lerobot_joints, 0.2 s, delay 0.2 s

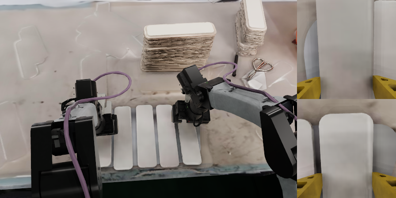R joints 31 126 93 -38 2 25, 424 17 21, 30 14 -94, 11 -99 -11, 57. L joints 13 96 53 -23 6 3, 360 292 34, 42 -2 -91, 13 -99 8, 57. Camera -99 112 769, 63 4 -78, 6 -100 0
{"right_j1.pos": 30.7, "right_j2.pos": 125.7, "right_j3.pos": 92.8, "right_j4.pos": -37.7, "right_j5.pos": 2.1, "right_j6.pos": 25.3, "right_grip.pos": 60, "left_j1.pos": 12.6, "left_j2.pos": 96.3, "left_j3.pos": 53.2, "left_j4.pos": -23.0, "left_j5.pos": 6.4, "left_j6.pos": 2.8, "left_grip.pos": 60}

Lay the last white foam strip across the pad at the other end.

{"right_j1.pos": 30.8, "right_j2.pos": 125.8, "right_j3.pos": 92.8, "right_j4.pos": -37.6, "right_j5.pos": 2.3, "right_j6.pos": 25.3, "right_grip.pos": 55, "left_j1.pos": 12.7, "left_j2.pos": 97.8, "left_j3.pos": 53.0, "left_j4.pos": -23.2, "left_j5.pos": 6.4, "left_j6.pos": 2.9, "left_grip.pos": 55}
